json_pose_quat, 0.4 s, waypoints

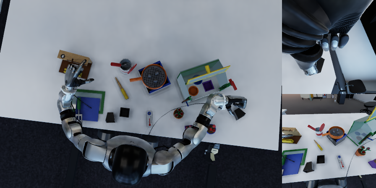R 300 -454 52, -63 -57 -53, -71 70 7, 51, tips -15 -65 136, -16 -130 133, 0 -81 80, 14 -82 76, 29 -85 72. L 335 255 152, 61 -77 -18, 57 27 77, 88, tips -18 36 135, -21 148 127, -1 80 80, 14 84 74, 31 84 74. Camera 85 -33 1461, 14 3 -99, 20 -98 0
{"right": {"position": [0.300, -0.454, 0.052], "rotation": [0.460, 0.352, -0.800, 0.155], "gripper": 0.051, "thumb": [-0.015, -0.065, 0.136], "index": [-0.016, -0.130, 0.133], "middle": [0.000, -0.081, 0.080], "ring": [0.014, -0.082, 0.076], "little": [0.029, -0.085, 0.072]}, "left": {"position": [0.335, 0.255, 0.152], "rotation": [0.641, 0.604, 0.473, 0.000], "gripper": 0.088, "thumb": [-0.018, 0.036, 0.135], "index": [-0.021, 0.148, 0.127], "middle": [-0.001, 0.080, 0.080], "ring": [0.014, 0.084, 0.074], "little": [0.031, 0.084, 0.074]}}

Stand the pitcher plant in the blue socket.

{"right": {"position": [0.292, -0.449, 0.089], "rotation": [0.252, 0.430, -0.854, 0.151], "gripper": 0.056}, "left": {"position": [0.334, 0.255, 0.152], "rotation": [0.641, 0.604, 0.474, 0.000]}}
